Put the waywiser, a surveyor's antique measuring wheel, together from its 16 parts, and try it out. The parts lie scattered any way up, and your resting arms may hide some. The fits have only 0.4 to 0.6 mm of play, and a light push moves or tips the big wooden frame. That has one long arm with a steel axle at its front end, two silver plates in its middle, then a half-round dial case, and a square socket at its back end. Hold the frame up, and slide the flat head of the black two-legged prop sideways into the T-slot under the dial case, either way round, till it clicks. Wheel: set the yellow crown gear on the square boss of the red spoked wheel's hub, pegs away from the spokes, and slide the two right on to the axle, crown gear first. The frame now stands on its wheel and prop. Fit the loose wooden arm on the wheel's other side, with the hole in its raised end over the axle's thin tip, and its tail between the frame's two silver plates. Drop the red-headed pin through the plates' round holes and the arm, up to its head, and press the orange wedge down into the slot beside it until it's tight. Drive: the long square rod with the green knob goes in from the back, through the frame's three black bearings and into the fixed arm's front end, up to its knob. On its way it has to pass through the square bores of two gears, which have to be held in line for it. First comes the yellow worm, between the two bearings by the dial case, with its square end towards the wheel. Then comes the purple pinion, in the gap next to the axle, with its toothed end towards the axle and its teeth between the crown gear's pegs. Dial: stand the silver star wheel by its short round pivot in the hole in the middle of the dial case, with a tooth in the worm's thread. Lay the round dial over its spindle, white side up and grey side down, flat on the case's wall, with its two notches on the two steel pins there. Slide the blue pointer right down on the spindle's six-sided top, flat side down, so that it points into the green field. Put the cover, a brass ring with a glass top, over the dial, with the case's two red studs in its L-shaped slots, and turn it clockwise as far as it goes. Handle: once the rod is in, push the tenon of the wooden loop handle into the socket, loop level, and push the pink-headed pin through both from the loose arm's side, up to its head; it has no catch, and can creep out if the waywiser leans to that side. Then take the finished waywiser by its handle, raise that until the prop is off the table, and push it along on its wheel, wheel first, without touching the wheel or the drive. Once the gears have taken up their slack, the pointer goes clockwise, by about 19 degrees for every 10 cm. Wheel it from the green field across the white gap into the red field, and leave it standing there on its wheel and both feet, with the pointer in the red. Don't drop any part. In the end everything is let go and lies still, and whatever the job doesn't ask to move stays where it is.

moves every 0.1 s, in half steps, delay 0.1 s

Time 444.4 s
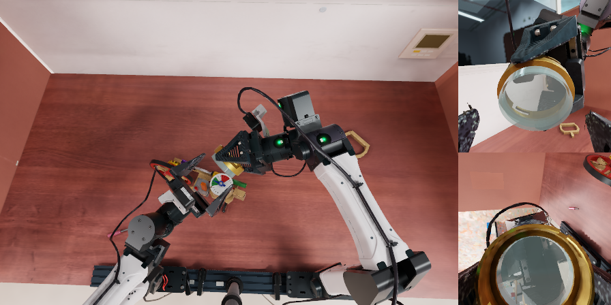C568 R493645301407536488535593506079 L491648299572467561567511426092

L522486516
L519498517500500500500
L515498517
L516500515
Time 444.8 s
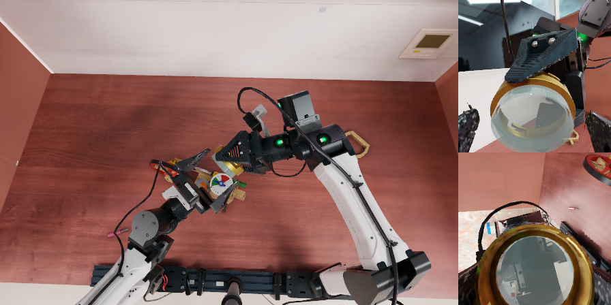C568 R493645301407536488536593506079 L495645301572465560566510426092

L511502510
L511502508
L511496510
L514498512
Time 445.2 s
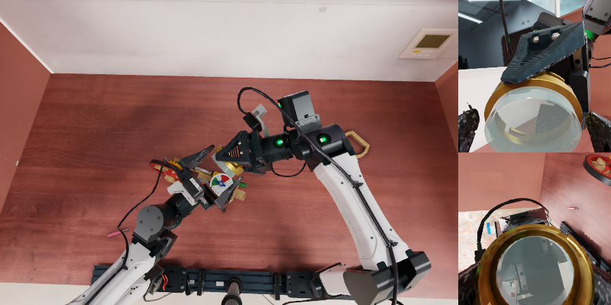C568 R493645301407536488536593506079 L497646303573467560566509425092

L512500512
L509502508
L505504505
L504504501
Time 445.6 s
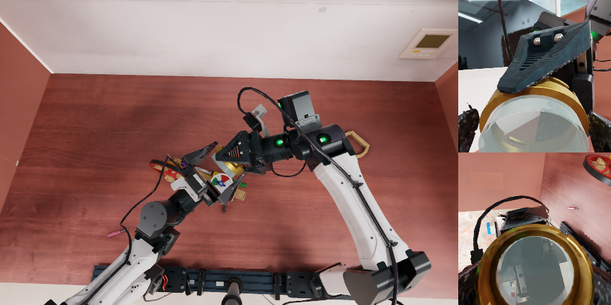C568 R493645301407536488536593506079 L498645304573467560566509425092

L502504500
L502504502
L502504502
L502504502
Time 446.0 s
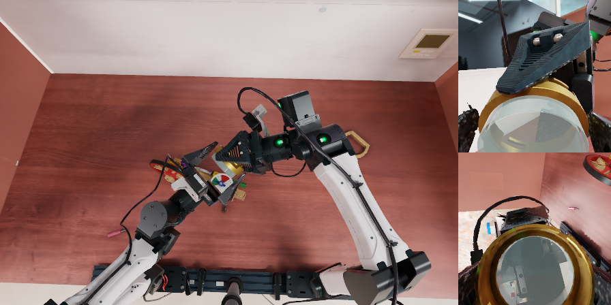C568 R493645301407536488536593506079 L498645304573467560566509425092

L502504500
hold
hold
hold
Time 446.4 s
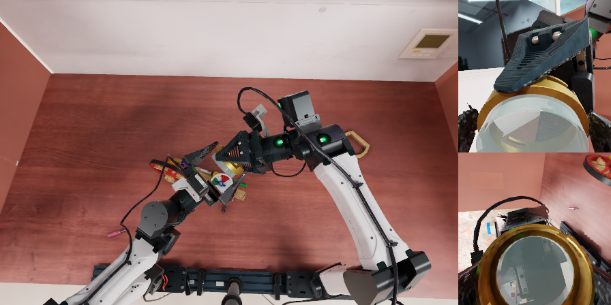C568 R493645301407536488536593506079 L498645304573467560566511426092

hold
L500502500498500500460
L500502500498500500460
L500502500500500500460
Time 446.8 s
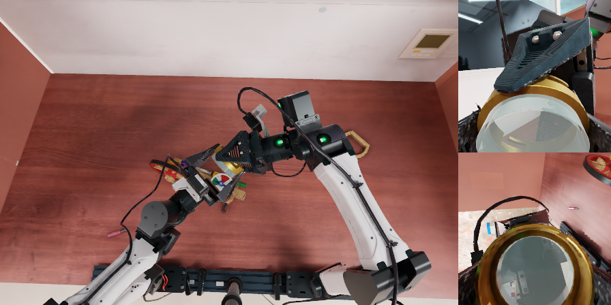C568 R493645301407536488536593506079 L498645304573467560566511426079

L500502500500500500460
L500502500498500500460
hold
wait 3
R500498500502500500514
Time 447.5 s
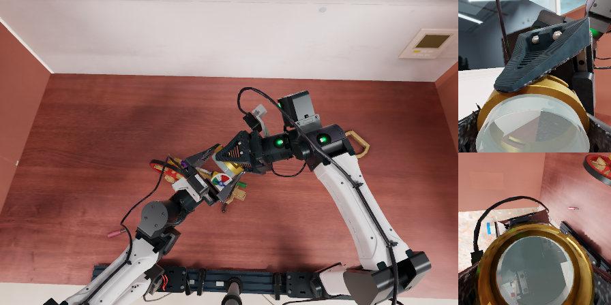C568 R493645301407536488536593506079 L498645304573467560566511426079

R500498500502500500514
R500500500500500500512
R500506502 L498496500
R500506502
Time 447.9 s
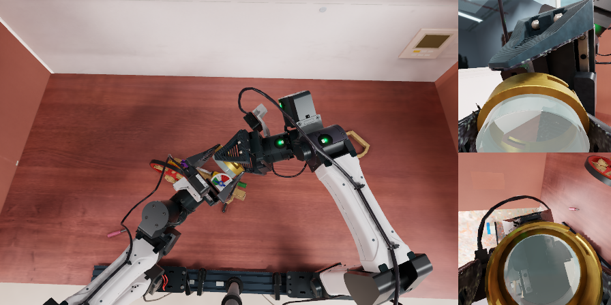C568 R493644301407536489535593507091 L499646304573468561566510426079

R500506502
R508504513500500500500
R516500523502502500500
R536494526
R554490529
R558490528504502503500
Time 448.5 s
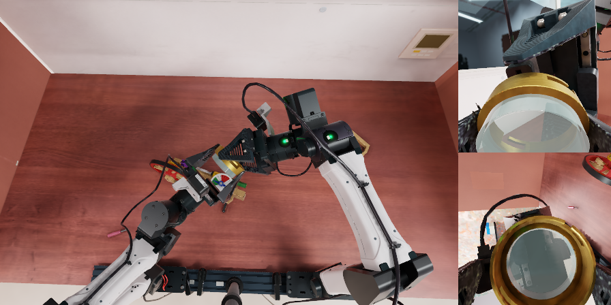C568 R497642301408537489537593505092 L499646304573467560566510426079

R554494529506500503500
R545530534496500497500
R539564545489504492500
R525570543487504490500
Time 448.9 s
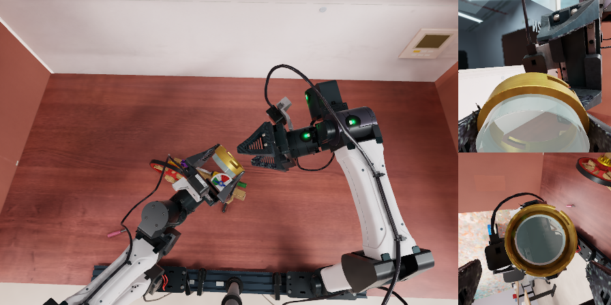C568 R506640304408537490537593503092 L499646304573467560566510426079

R522582540482506489500
R520598536476508486500
R524616540470510483500
R526630541465512480500
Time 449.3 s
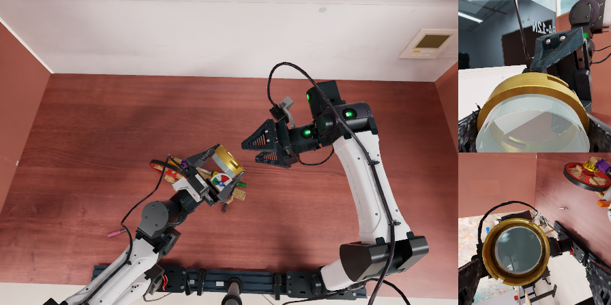C568 R508646308408539490539592500092 L499646304573467560566510426079

R529632535461512479500
R532630530461514479500
R533630524461514481500 L505510509497498506490
R534632516459514481500 L509518520492498511490
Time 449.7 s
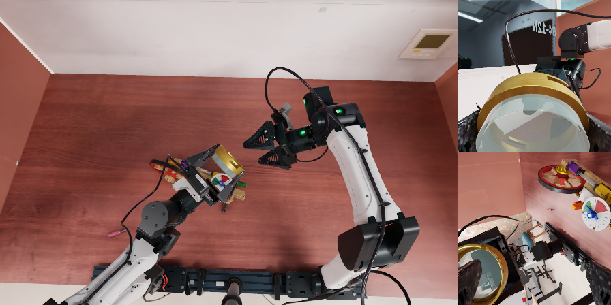C568 R511662313411544490545588486092 L499646304573469561566509426079

R535632512457514481500 L512520526489496514490
R536632506457514479500 L513516535489494518490
R537632498457514479500 L512512540491492519490
R536630492459512481500 L511512546492490521490
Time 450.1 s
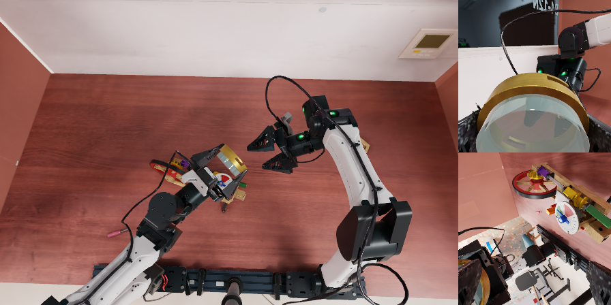C568 R514676315413549488550582472092 L502654309575485564566507425079

R533630483456512483500 L509518546490490523490
R531630475456512483500 L507522546490490525490
R530622468458512483500 L503516541492492523490
R523590473466510486500 L503522541490492527490
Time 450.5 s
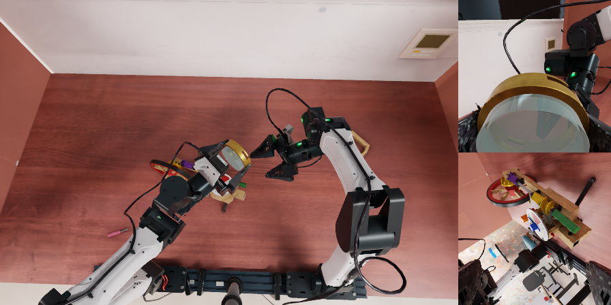C568 R517691314416552485553575460092 L503662314574504567566508426079

R519562481473506490500 L505528541487492530490
R514546486479504492500 L504534539484494534490
R514544486481504493500 L502536537484496536490
R514544488481504493500 L499534528484498536490
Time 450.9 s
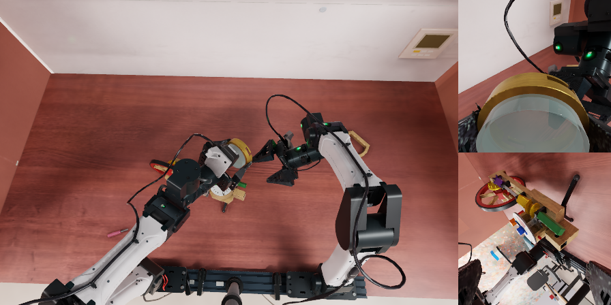C568 R518693313416552485553573457092 L504671318571526566566508426079

R514542486481504493500 L496532526484498534490
R510536487483504495500 L493530519484500534490
R506522491488502496500 L489530516484502534490
R503510494 L486528510482504536490
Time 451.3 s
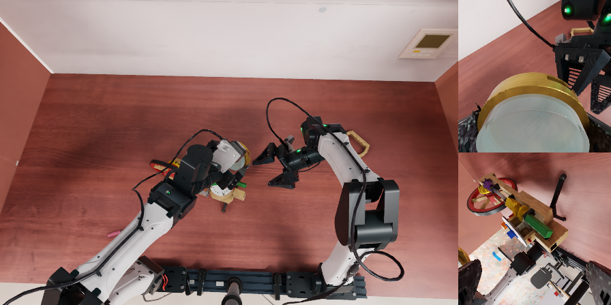C568 R519698312417553482554568451092 L502680319562552559564509424079

R502504498 L485528506482506536490
L484524501482508534490
L482524499482508534490
L477520492480510533490
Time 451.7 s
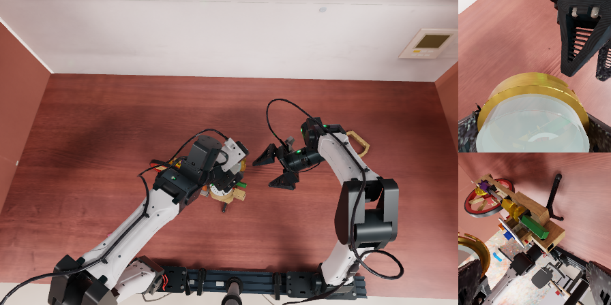C568 R520698312418554482555567450092 L498688315549576544560508420079

L475518490480510533490
L474514486479512531490
L472512483479512531490
L469512479477514531490
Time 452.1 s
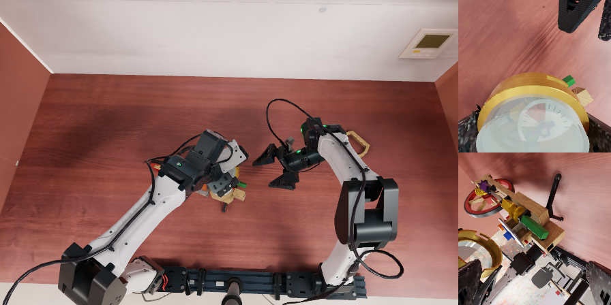C568 R520699312418554482555567450092 L492692309534590527554505416079

L469510477477514529490
L482504489487512518490
L489510492490510513490
L493516491490510511490
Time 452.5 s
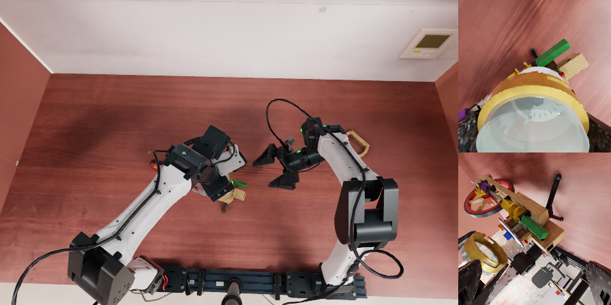C568 R520699312418554482555567450092 L488693305523596514550501413079

L492522485490510513490
L496518489492508509490
L501516496497506506490
L504520499498506502490
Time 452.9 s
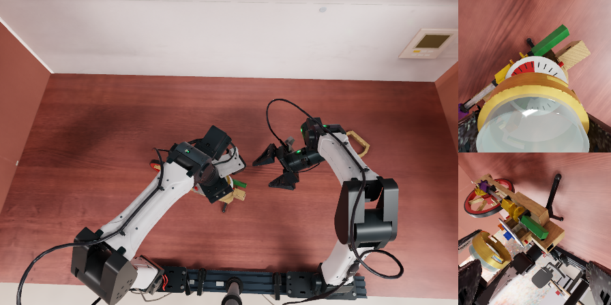C568 R520699312418554482555567450092 L486695303519598510548499412079

L506524501500506502490
L508528501500506502490
L507536495497506504490
L502538490495506505490
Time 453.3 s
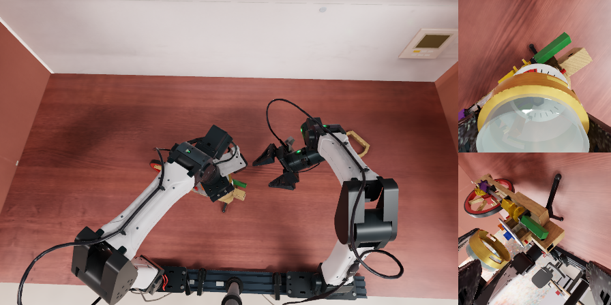C568 R520699312418554482555567450092 L488696305521597513547501412079

L498534489493504505490
L495528491495504505490
L497524491495504503490
L495524491495504503490
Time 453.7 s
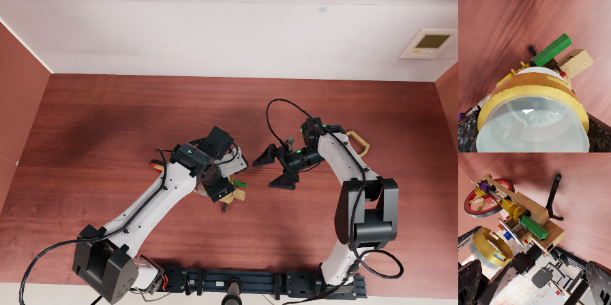C568 R520699312418554482555567450092 L488697305521597512547501412079

L496524489495504505490
L497520491495504503490
L499512496
L500506498
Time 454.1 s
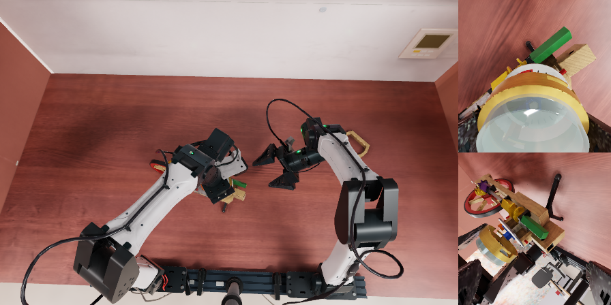C568 R520699312418554482555567450092 L488700304519598510546500411079

hold
hold
hold
L502506500
L504512501500498498490
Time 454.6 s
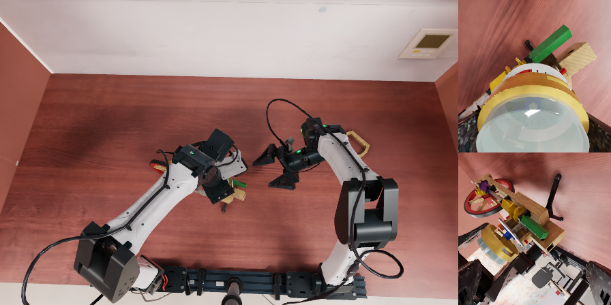C568 R520699312418554482555567450092 L488700304520598510545500411079

L504514499
L503514496498498498490
L504512499
L504512499
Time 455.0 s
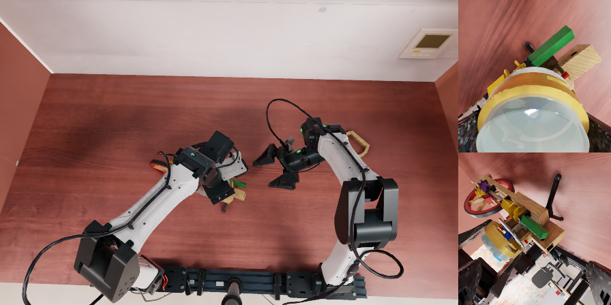C568 R520699312418554482555567450092 L488702304520597511545501411079

L502510498
L503506496
hold
hold
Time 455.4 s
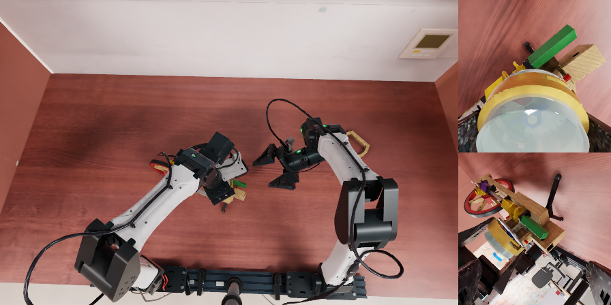C568 R520699312418554482555567450092 L488704304520597511545501411079

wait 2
L504500501
L504500501
L506498503
L507498505
L507498505
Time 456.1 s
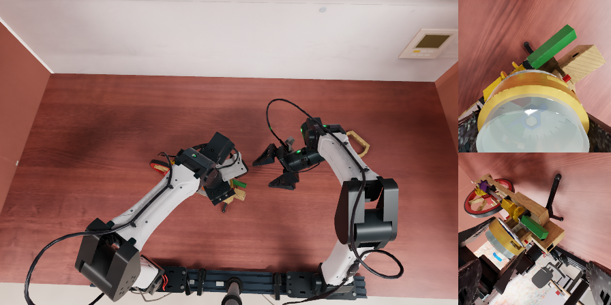C568 R520699312418554482555567450092 L488704304520597510545500411079

L509498506
L509498508
L509498508
L509498506
L509498506
L507498505
L503496505
L502492502
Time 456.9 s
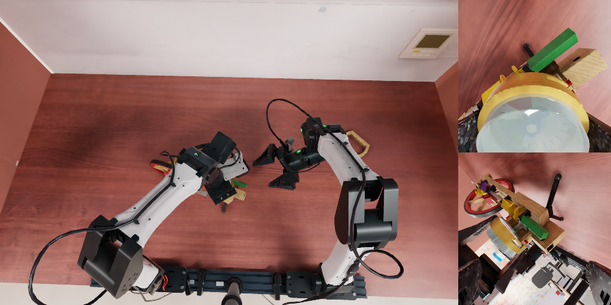C568 R520699312418554482555567450092 L489705304520598509546499411079

L501486504
L501486504
L501486504
L502488502
L502490502
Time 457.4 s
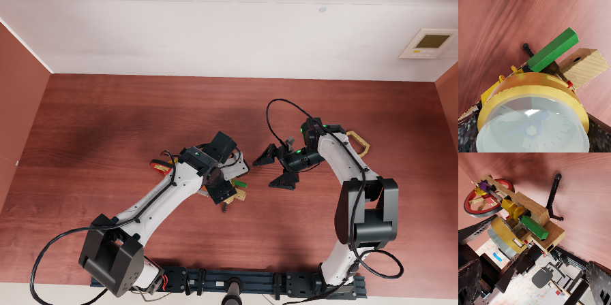C568 R520699312418554482555567450092 L489705305520598509546499411079

L502490502
L502490502
L500492502
L500494502
L500494502
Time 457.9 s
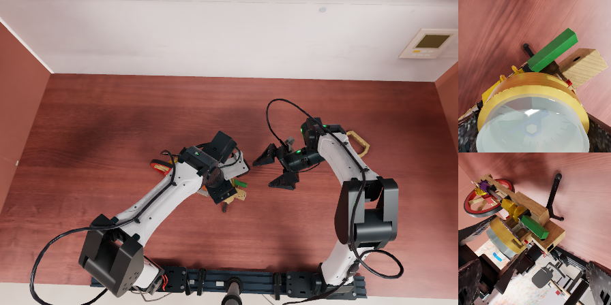C568 R520699312418554482555567450092 L489705305520598509546499411079

L500496500497502504490
L502498500490502509490
L500502502488502514490
L502516502483502519490
L496532497480502523490
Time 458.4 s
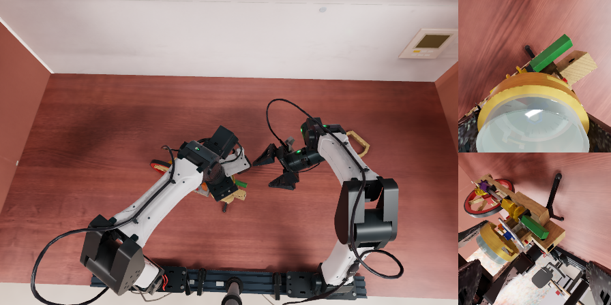C568 R520699312418554482555567450092 L490700305519598507546498411079

L494536497480502523490
L492534499487500520490
L491532503489500516490
L488532500491500515490
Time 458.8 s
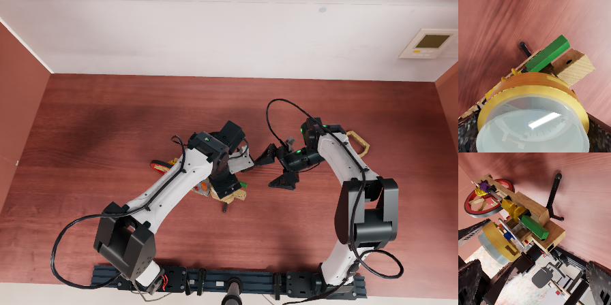C568 R520699312418554482555567450092 L491701306513599500545494411079

L488534498493500515490
L486532498494500513490
L486532498494500513490
L487532496494500513490
L485532495494500513490
